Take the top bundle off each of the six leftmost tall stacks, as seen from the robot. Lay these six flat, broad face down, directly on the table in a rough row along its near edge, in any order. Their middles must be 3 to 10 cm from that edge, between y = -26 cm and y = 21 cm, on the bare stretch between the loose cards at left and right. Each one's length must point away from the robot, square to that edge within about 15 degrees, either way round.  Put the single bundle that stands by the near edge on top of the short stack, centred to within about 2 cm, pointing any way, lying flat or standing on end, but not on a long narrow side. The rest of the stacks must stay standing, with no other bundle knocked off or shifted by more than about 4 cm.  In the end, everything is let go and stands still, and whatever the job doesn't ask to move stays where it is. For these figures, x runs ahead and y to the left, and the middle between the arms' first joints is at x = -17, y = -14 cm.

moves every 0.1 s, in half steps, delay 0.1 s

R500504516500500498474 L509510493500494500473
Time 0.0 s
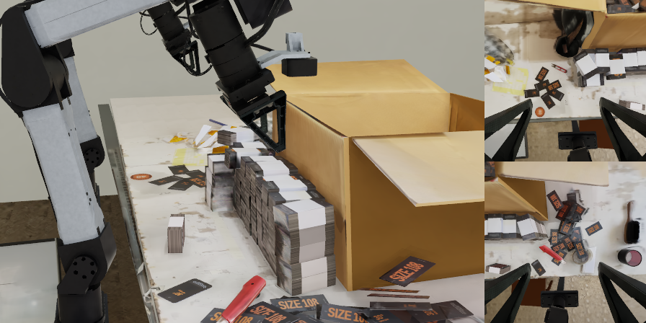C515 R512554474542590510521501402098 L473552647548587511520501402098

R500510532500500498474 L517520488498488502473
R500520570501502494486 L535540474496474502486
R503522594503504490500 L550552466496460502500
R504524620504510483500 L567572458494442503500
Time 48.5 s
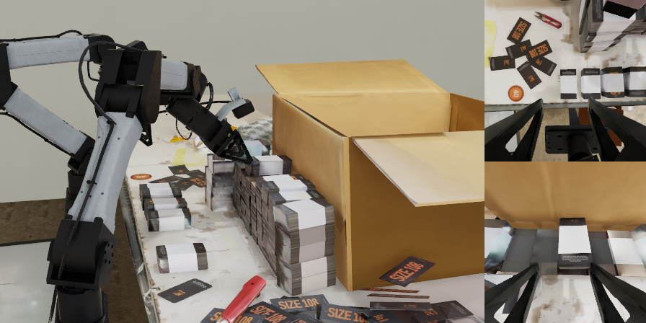C515 R504592596574565516523498403075 L445593637543590509522500402066

R563522488504510500500
R563522488504510500500
R563522488504510502500
R563522488504510502500
R563522490504510500500
R563522488504510500500
R563522488504510502500
R500500500500500500500
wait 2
R510502497
R507490493
R505478491502500502500
R514474484
R528470479
R538478477
R549484476
R558496479
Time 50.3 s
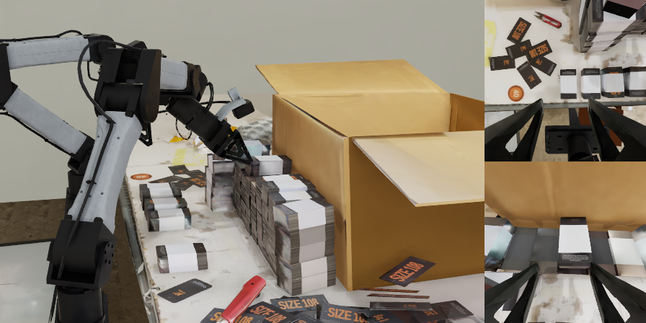C515 R503592596573566518526498403075 L445593637543590509522500402066

R564508480504504498500
R570516481504506498500
R577524485504508498500
R577524485504508500500
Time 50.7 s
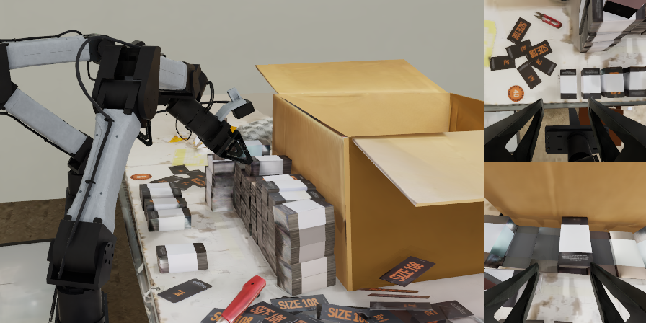C515 R503592596573566520528498404075 L445593637543590509522500402066

R577524485504510500500
R575524485504510500500
R577524485506510499500
R577522485506510499500
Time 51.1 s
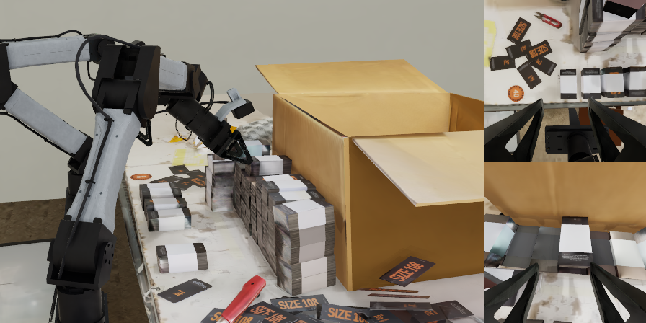C515 R503592596573566520529498404075 L445593637543590509522500402066

R577524485504510500500
R577524485504512500500
R577524485504512500500
R577524485504512500500
R577524485504512500500
R577522485504512500500
R577524485504512500500
R577524485504512500500
R500500500500500500500
hold
R504500498
R506502497
R500490496
R491480495500502500500
R498462486502506500500
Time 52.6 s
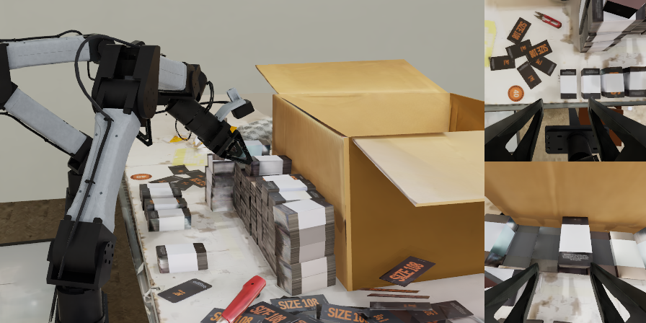C515 R503592595572566520529497404075 L445593637543590509522500402066

R510442479504510500500
R518430480508510497500
R526426479510510497500
R520442479508508497500
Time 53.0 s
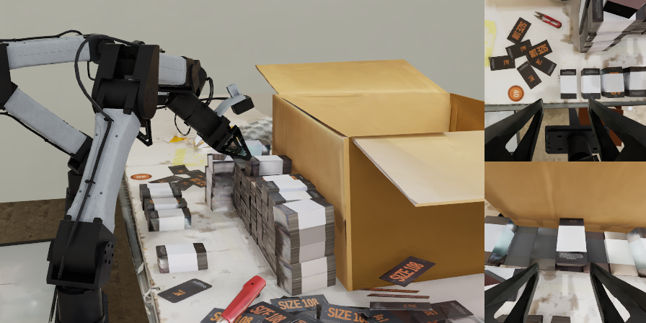C515 R503589594572567518527496404075 L445593637543590509522500402066

R520448481508508497500
R515450488509506495500
R511448493509504495500
R511450493511504495500
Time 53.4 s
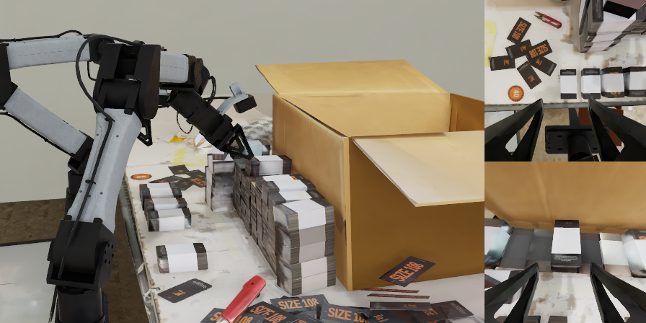C515 R504589593572568516526495404075 L445593637543590509522500402066

R511450493511504495500
R511450495509504495500
R509452495509504495500
R505456495509502495500
R503472494506502497500
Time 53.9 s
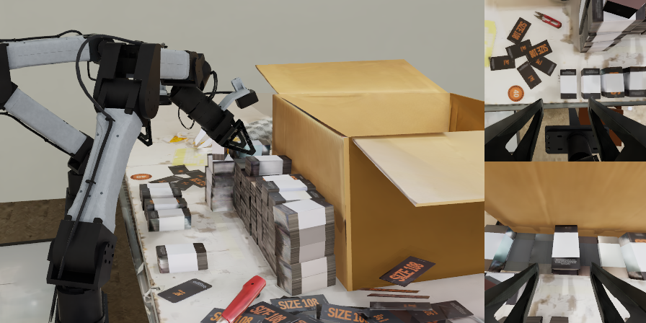C515 R505584593573566518525499403075 L445593637543590509522500402066

R502492496
R502512498
R502520500
R500520500
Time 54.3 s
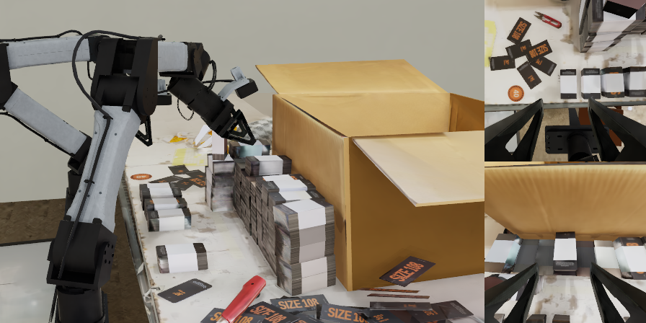C515 R505580592574565519524501403075 L445593637543590509522500402066

R500520500
R500520500
R500518500
R500516502
R500514502
R500514502
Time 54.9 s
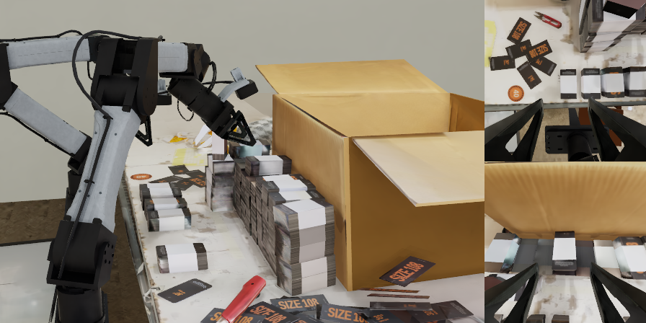C515 R505581592574565519524501403075 L445593637543590509522500402066

R500512502
R500508502
hold
hold
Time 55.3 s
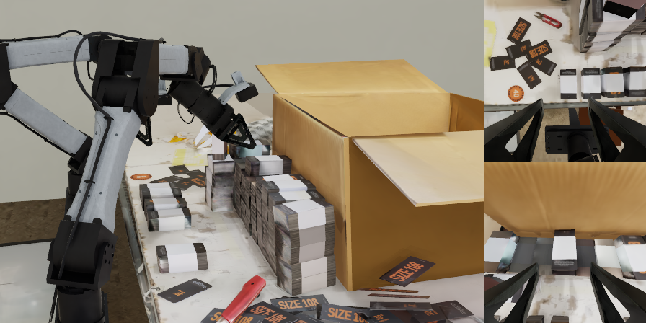C515 R505583592573565518524499403075 L445593637543590509522500402066

hold
hold
R506508501500500500508
R510520503500500500508
R517534506500502500505
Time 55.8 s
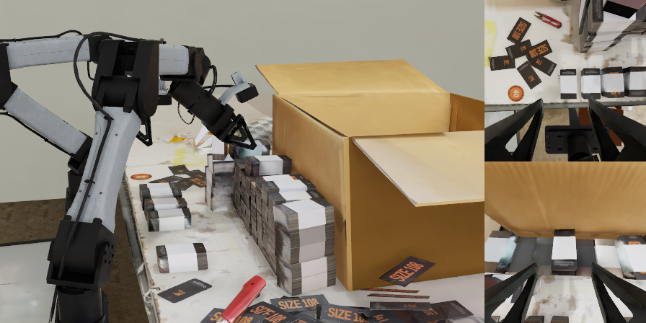C515 R506583592573565518524499403082 L445593637543590509522500402066

R519544508
R522548511
R522548511
R520536514
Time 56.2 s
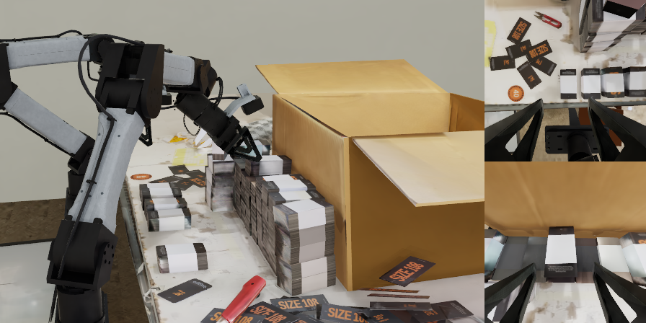C515 R509591591574566515522498402082 L445593637543590509522500402066

R516528516
R508516515
R502506514
R497502512
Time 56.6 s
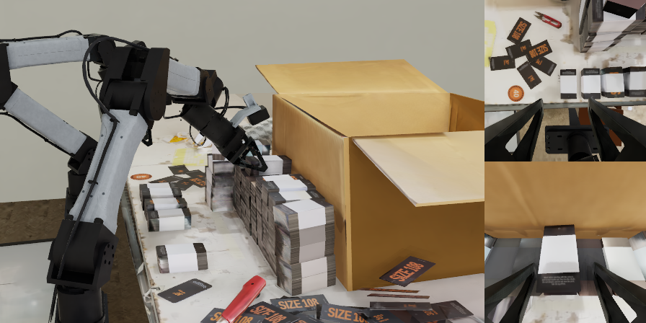C515 R512595592574565515521499402082 L445593637543590509522500402066

R497502510
R497502508
R495502509
R495504507
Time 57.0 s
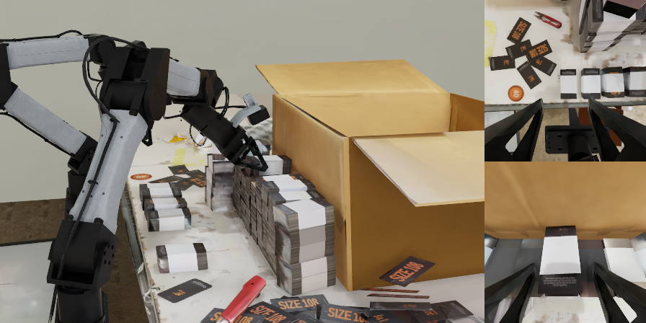C515 R512594593574565516522499402082 L445593637543590509522500402066

R497504506
R497504504
R496504502
hold
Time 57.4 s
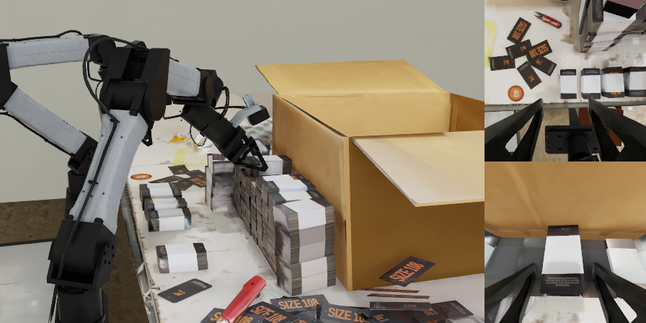C515 R511595593574565517523499403082 L445593637543590509522500402066

hold
hold
R500500500500502498460
R500500498500502498460
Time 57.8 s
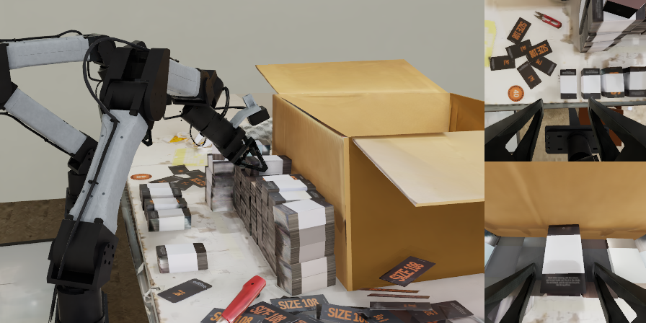C515 R511595593574566517523499403064 L445593637543590509522500402066

R502500498500502498464
R502498498500502498482
R502498498500502498483
R502498498500502498483
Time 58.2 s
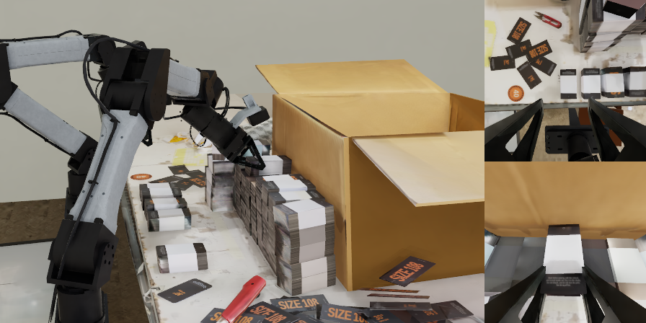C515 R511595593574565517523499403046 L445593637543590509522500402066

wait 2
R498482496
R495466495
R489446493
R481428494
R484434498
R486450500
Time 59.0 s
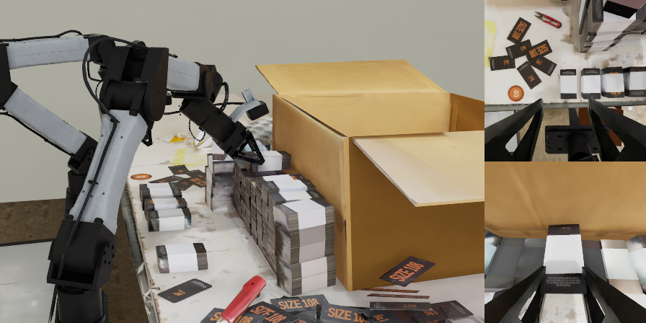C515 R510590593574566516523498403046 L445593637543590509522500402066

R492466497
R496466498
R498464502508500499490
R498462504508500499490
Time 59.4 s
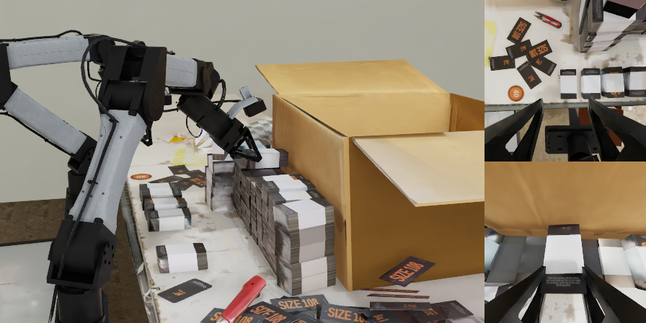C515 R509590592573567514523496403046 L445593637543590509522500402066

R498466504508500497490
R498472502508500499490
R498482498
R496484498
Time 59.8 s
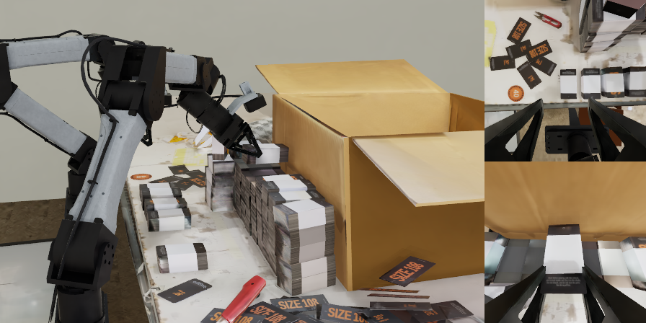C515 R510588592573566516523498403046 L445593637543590509522500402066

R496484498
R498484498
R498488498
R498496498
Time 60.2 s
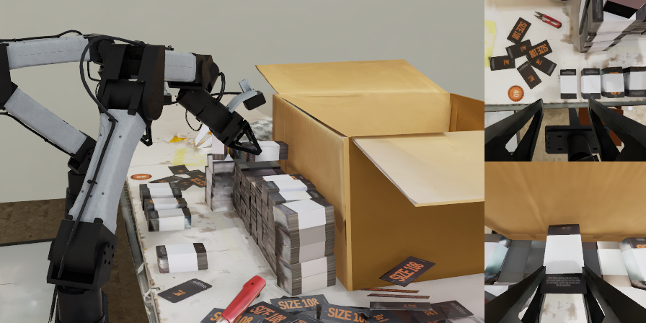C515 R509585592574565517523499403046 L445593637543590509522500402066

R498504500
R500510502
R500510502
R500508502
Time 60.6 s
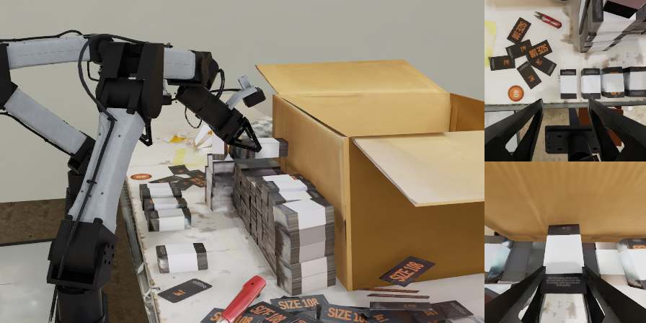C515 R509585592574565517523500403046 L445593637543590509522500402066

R500508504
R500506504
R500504504
R500504504
R500504502
R483504496
R467502490
R428506470
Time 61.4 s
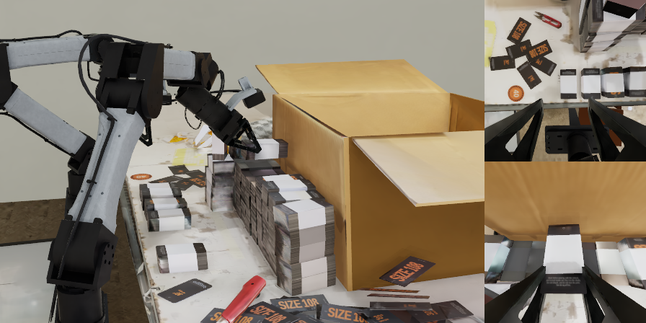C515 R508587592573566517523499403046 L445593637543590509522500402066

R397494452
R379494430504502498490
R375498418509506493490
R390526405507508493490
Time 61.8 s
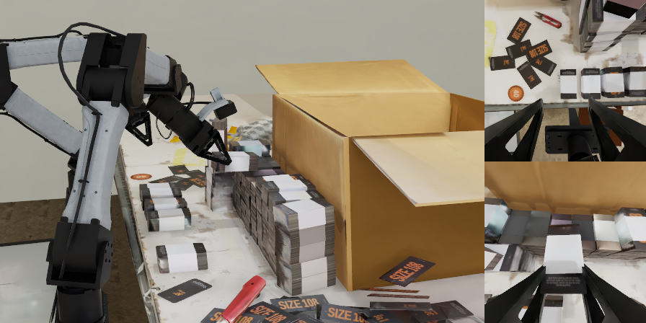C515 R487591583571568518527497404046 L445593637543590509522500402066

R403552399507510493490
R419572399505512493490
R425580400507512493490
R442582420509512493490
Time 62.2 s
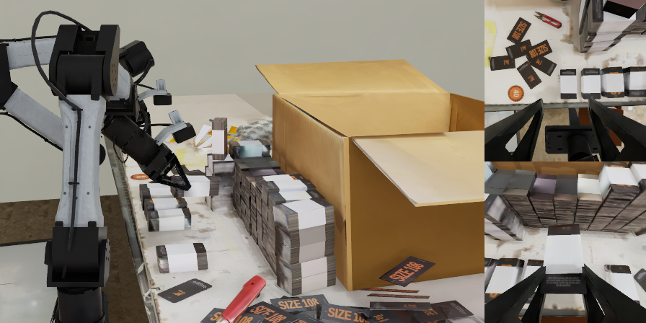C515 R469604567571569517527495404046 L445593637543590509522500402066

R456582435509510493490
R482572464511510493490
R498568480509508491490
R509560491505508489490
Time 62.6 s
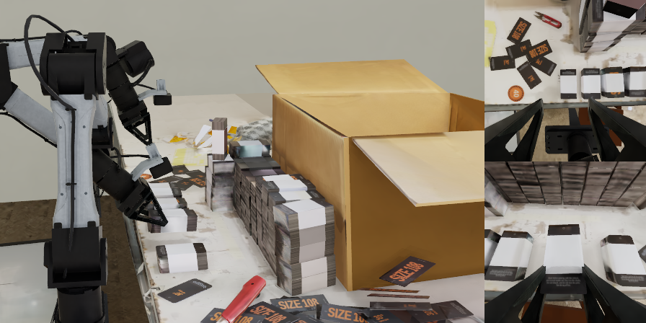C515 R462616559570569518525500403046 L445593637543590509522500402066

R513558490499506490490
R513538488495504491490
R510520487495502491490
R512510484493502491490
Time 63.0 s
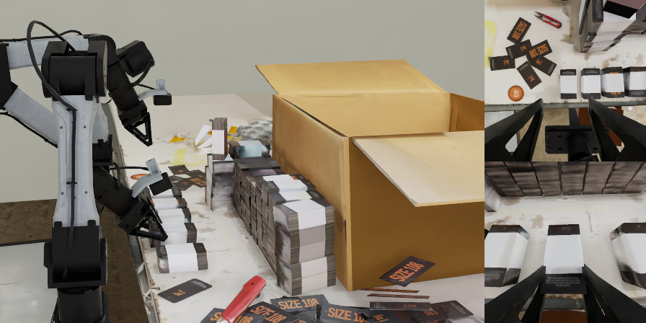C515 R462622560571568520524504403046 L445593637543590509522500402066

R512510480491502489490
R513510476489502489490
R513510476489502489490
R511510478489502491490
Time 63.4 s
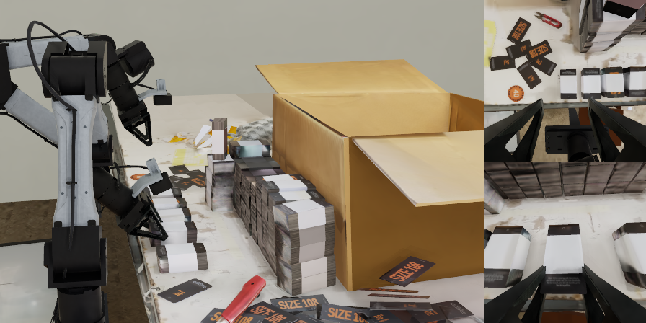C515 R463622560572567520523504403046 L445593637543590509522500402066

R508508483489500493490
R505504489493500495490
R503502492
R502502496
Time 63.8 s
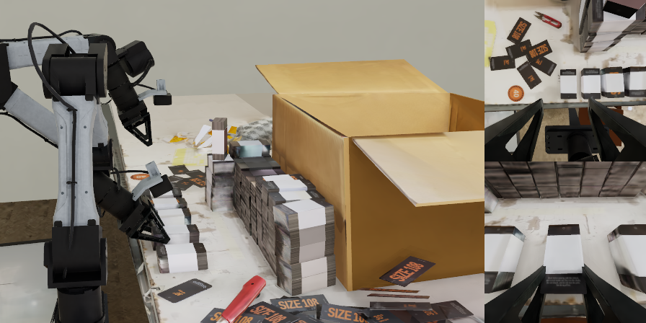C515 R464623558574565517523500403046 L445593637543590509522500402066

hold
hold
hold
R500494500500500500535
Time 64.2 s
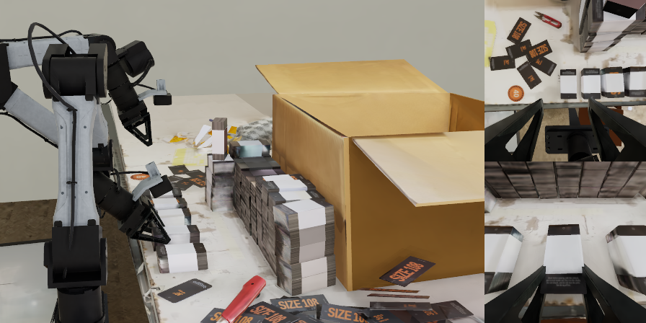C515 R464623558574565517523499403046 L445593637543590509522500402066

R502486500500500500535
R500460500500500500525
R498438502
R500394500
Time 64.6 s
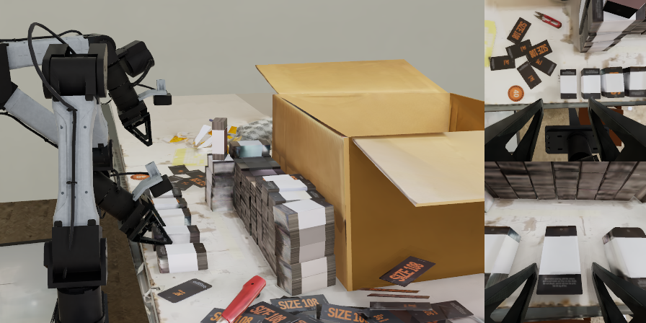C515 R464622556575564514523495403079 L445593637543590509522500402066

R500356498508500503500
R508352465508500503500
R514370432
R515408424
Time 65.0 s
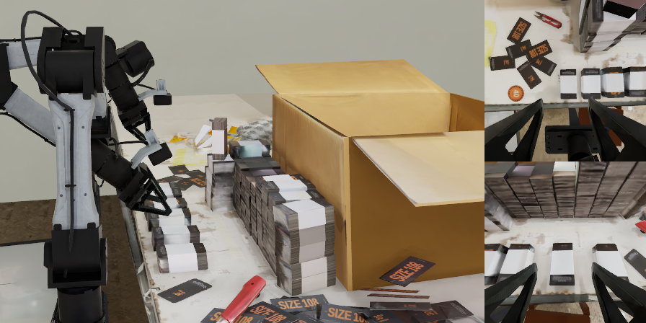C515 R465601554575563519523502403079 L445593637543590509522500402066

R514438434492500503500
R507470461490498503500
R505488477492498503500
R505494487
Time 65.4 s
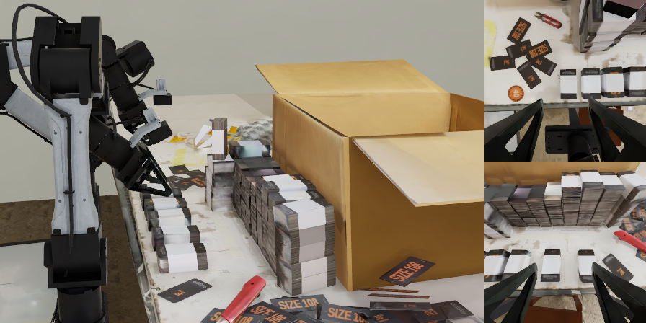C515 R466594547575563517523499403079 L445593637543590509522500402066

R503494492
R503492494
R502492496
R502492496
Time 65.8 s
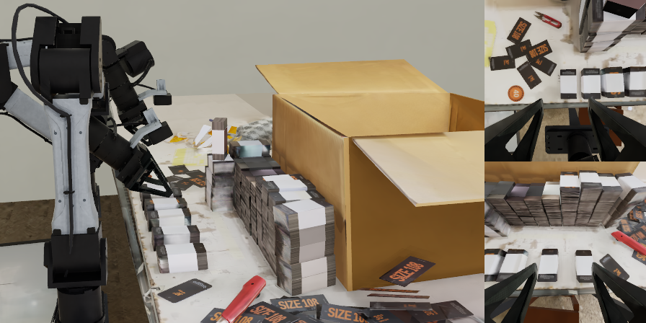C515 R466594547575563517523498403079 L445593637543590509522500402066

R498496498
hold
R496504500
R498504500
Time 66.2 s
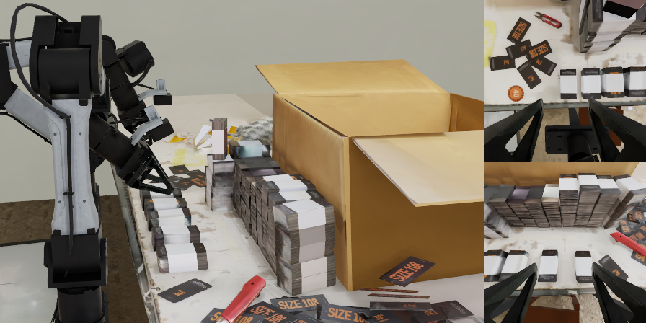C515 R466593546575564517523499403079 L445593637543590509522500402066

hold
hold
hold
hold
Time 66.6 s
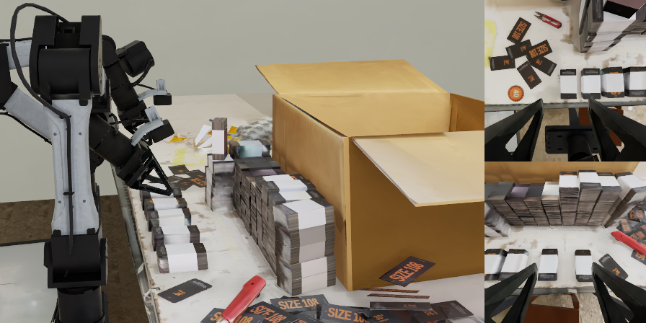C515 R466593546574565517523499403079 L445593637543590509522500402066

hold
hold
hold
hold
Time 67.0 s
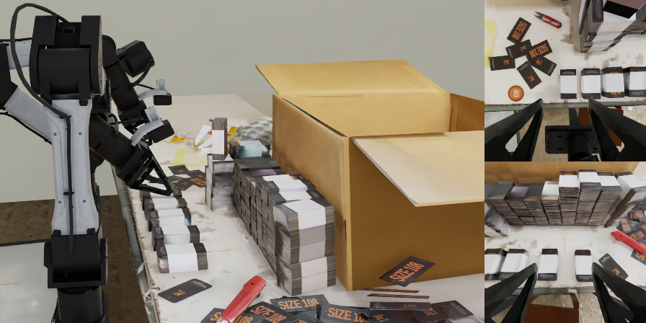C515 R466593546574565517523499403079 L445593637543590509522500402066

hold
hold
hold
hold
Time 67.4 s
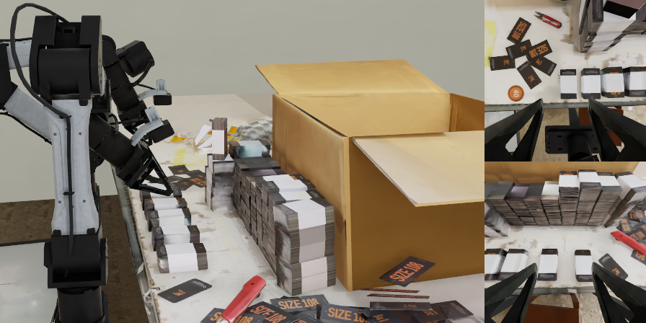C515 R466593546574565517523499403079 L445593637543590509522500402066

hold
hold
hold
hold
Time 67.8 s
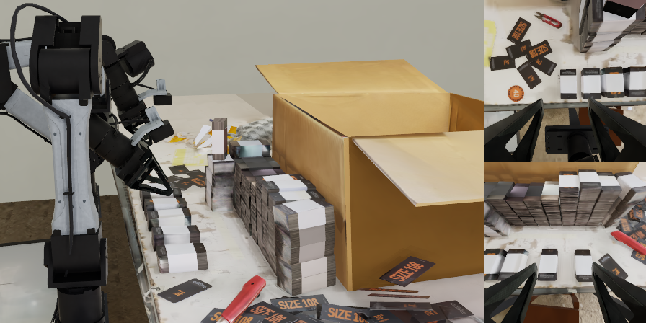C515 R466593546574565517523499403079 L445593637543590509522500402066

done
